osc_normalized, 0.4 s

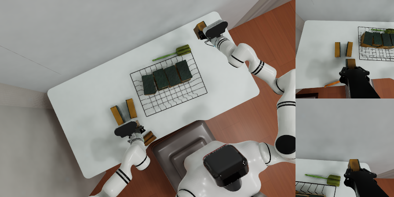R 579 -324 194, 67 -12 -73, -3 -99 13, 26. L 303 227 159, 28 -5 -96, -6 -100 3, 26. Camera 329 139 1225, 7 -4 -100, -49 -87 0

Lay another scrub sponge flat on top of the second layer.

[-0.125, 0.202, 0.179, -0.204, -0.135, 0.274, 0.35, -0.014, -0.081, 0.134, -0.048, -0.085, -0.339, 0.41]
